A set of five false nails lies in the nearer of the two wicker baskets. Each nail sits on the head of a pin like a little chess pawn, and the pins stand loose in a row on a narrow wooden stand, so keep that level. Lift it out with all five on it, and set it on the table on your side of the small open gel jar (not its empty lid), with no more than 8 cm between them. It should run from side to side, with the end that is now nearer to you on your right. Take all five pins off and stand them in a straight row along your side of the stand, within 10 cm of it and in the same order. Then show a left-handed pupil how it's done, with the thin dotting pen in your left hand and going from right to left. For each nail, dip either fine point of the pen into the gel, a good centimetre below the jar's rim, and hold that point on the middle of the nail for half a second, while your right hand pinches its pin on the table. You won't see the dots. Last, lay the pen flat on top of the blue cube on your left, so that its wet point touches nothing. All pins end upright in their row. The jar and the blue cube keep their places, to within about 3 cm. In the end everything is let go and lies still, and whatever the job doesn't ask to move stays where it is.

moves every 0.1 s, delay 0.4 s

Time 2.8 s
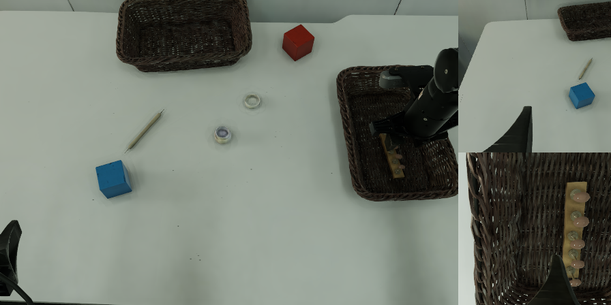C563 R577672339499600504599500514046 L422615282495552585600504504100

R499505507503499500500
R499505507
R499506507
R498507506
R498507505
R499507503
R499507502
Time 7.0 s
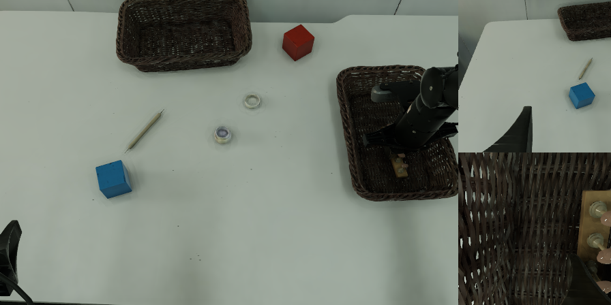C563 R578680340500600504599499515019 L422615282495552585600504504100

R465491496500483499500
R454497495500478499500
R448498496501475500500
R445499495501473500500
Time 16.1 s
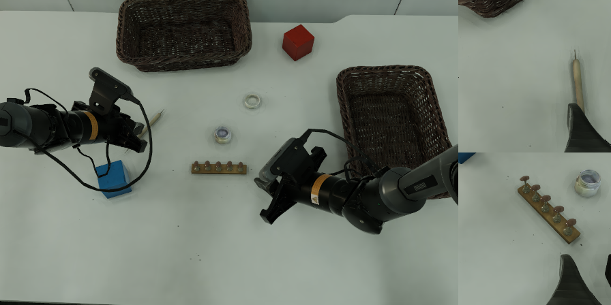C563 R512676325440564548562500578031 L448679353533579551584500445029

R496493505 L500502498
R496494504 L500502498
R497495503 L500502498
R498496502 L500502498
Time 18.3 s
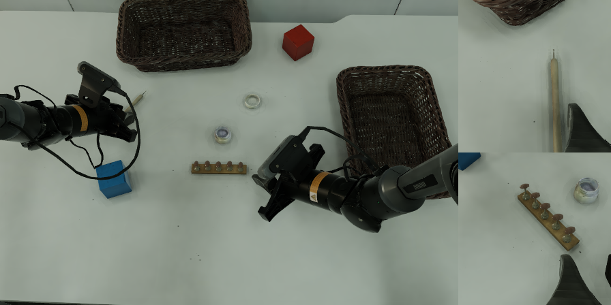C563 R511674326439563549562499578031 L440680364537573558585498447029

L502501498
L502501498
L502501498
L503501498
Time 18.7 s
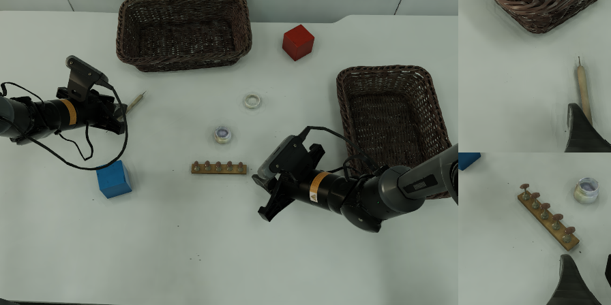C563 R511674326439563549562499578031 L437680367539570559584498446029

L503500498
L502500499
L502500499
hold
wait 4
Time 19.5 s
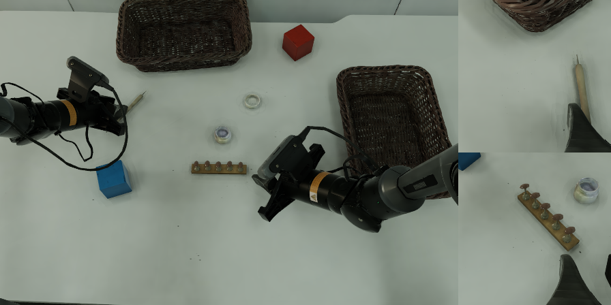C563 R511674326439563549562499578031 L437681367540571559584498445029

hold
L502502500
L504504501
L505506501
L504506501500499499500
L502507501
L501507501
L501508501
L500506504
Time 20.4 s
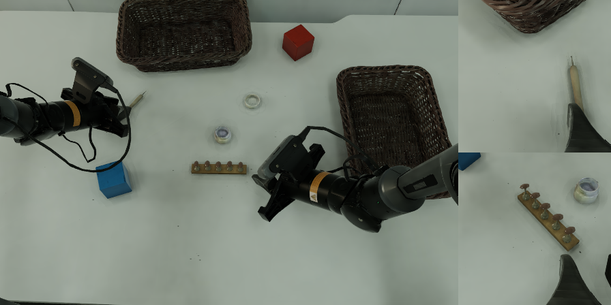C563 R511674326439563549562499578031 L439682366540571558583499444029

L499505507502498499500
L499503509503498499500
L499503509503499499500
L499504507
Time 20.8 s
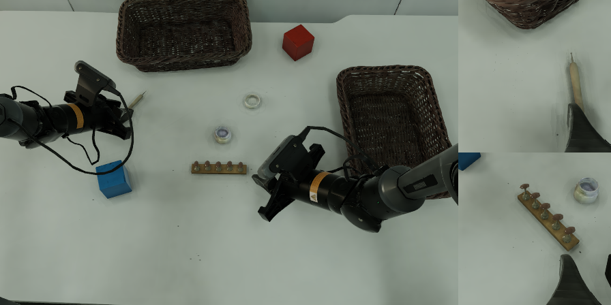C563 R511674326439563549562499578031 L440684366540571558583499444029

L499503506
L498504505
L498504506
L498504506
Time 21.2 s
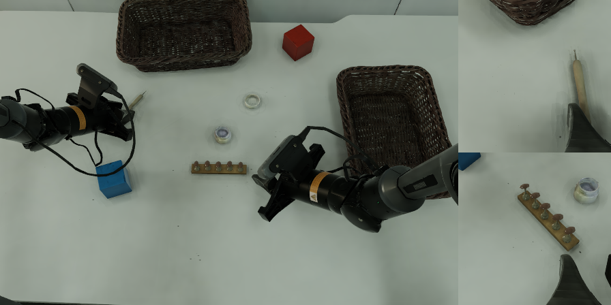C563 R511674326439563549562499578031 L440686367541570559583499444029

L498504505
L498505505
L497507504
L497509503
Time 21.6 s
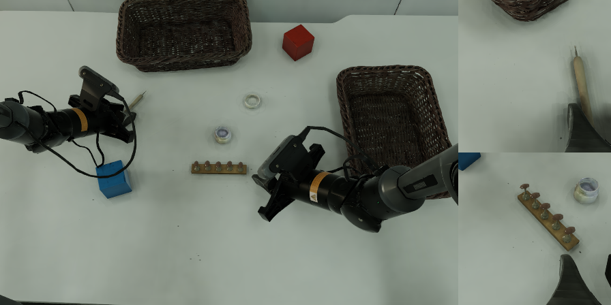C563 R511674326439563549562499578031 L440688367541570559583499444029

L500500500500500500500
L500500500
hold
hold
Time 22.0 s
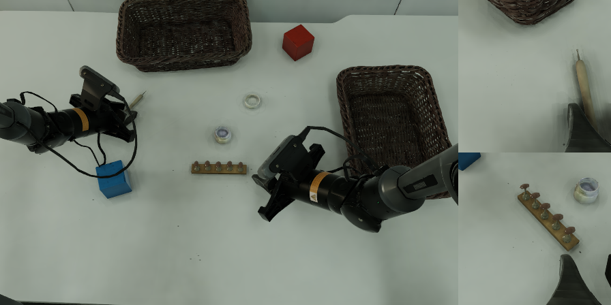C563 R511674326439563549562499578031 L440688369542568560582499443029

R500500500500500500489 L499501500499499500471
R500500500500500500489 L499501500499499499471
R500500500500500500493 L499501500500499500486
L499501500500500500493
L499501500500500501493
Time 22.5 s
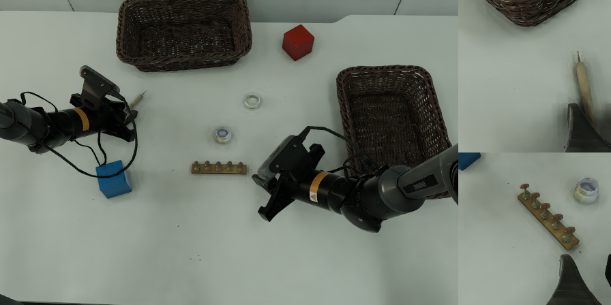C563 R511674326439563549562499578026 L441688369542568560582499443014

L499500500500500500493
L497488497500499501493
L495476495499498502493
L499466492
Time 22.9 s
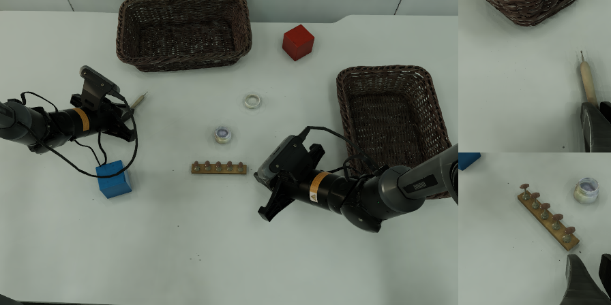C563 R511674326439563549562499578020 L441688368542568560583499444007

L506461491499498500493
L515468488496491496493
L520477486492483493493
L529483482488474489493
L535484480484467486493
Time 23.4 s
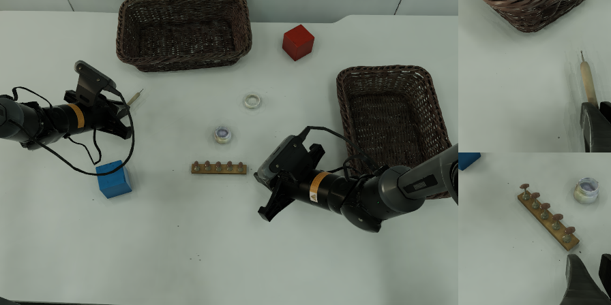C563 R511674326439563549562499578020 L440680366540570560583500445007

L540481484484463483493
L542478488484461481493
L541478489484462479493
L540479489483463478493
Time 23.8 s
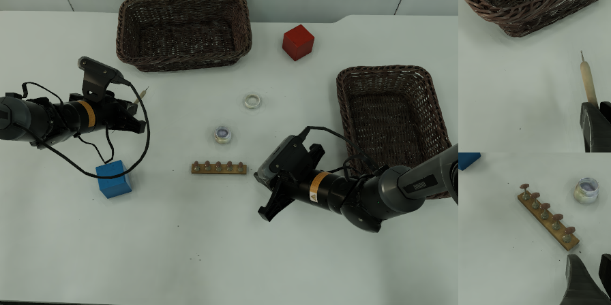C563 R511674326439563549562499578020 L449674360532574559593488465007

L537479491483464477493
L534480493483464476493
L532483494481465475493
L531485495480465474493
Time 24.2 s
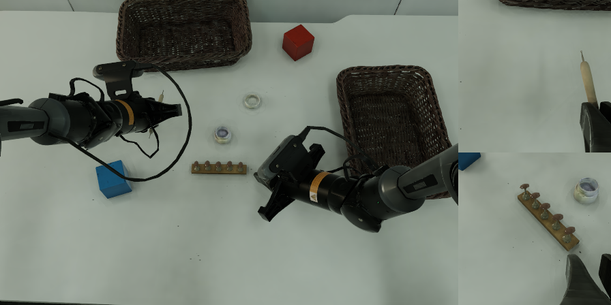C563 R511674326439563549562499578020 L463669355522580556594468508007

L526484498479465474493
L521484501479465473493
L519486502478467474493
L518487503478468474493
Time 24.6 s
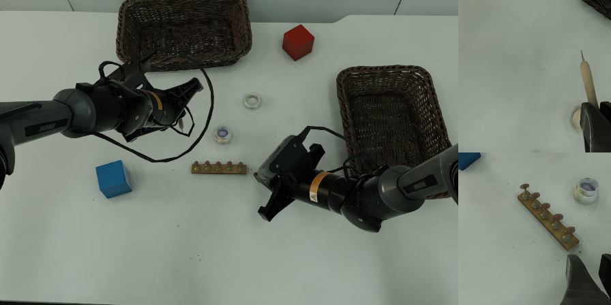C563 R511674326439563549562499578020 L474664353522585548573453550007

L516488504477469474493
L514488505476470474493
L512489506475471474493
L510489507474472474493
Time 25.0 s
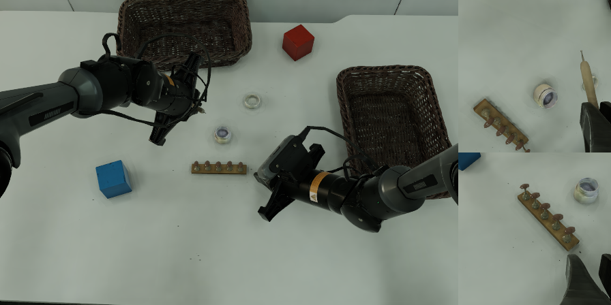C563 R511674326439563549562499578020 L482659352530588537534454582007

R493505507501501501500 L508491507473473474493
R485510514502502502500 L507492507473474474493
R479517516 L505494507472475473493
R478522516 L504495507471476473493
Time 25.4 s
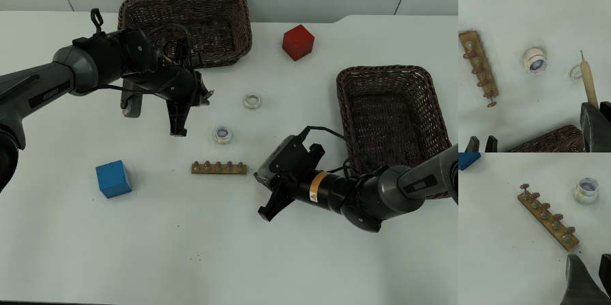C563 R511674326439563549562499578020 L486656354543587526494474596007

R483524512500500499500 L503496506474480477493
R488524509499500498500 L502496506478483480493
R493517504 L499500503487490489493
R496511499499499499500 L497504502494495495493
